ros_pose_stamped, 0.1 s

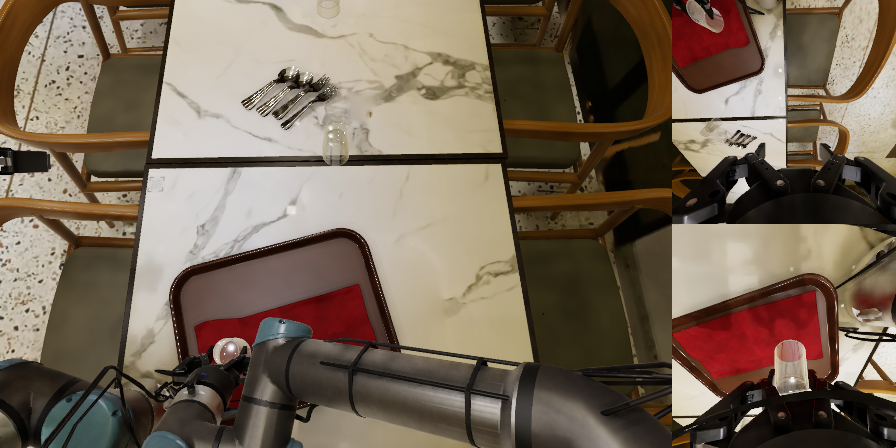R 117 193 122, 48 -1 -88, 3 100 0, 55. L 369 445 407, 45 1 -89, 2 100 2, 88. Camera 74 -1 974, 32 -1 -95, -2 -100 1
right_pose: {position: {x: 0.1167, y: 0.1928, z: 0.1222}, orientation: {x: 0.017, y: 0.969, z: -0.002, w: 0.248}}
right_gripper: {position: 0.0554}
left_pose: {position: {x: 0.3694, y: 0.4450, z: 0.4065}, orientation: {x: 0.012, y: 0.972, z: 0.008, w: 0.234}}
left_gripper: {position: 0.0876}

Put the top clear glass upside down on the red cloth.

right_pose: {position: {x: 0.1070, y: 0.1945, z: 0.0709}, orientation: {x: 0.016, y: 0.969, z: -0.004, w: 0.247}}
right_gripper: {position: 0.0144}
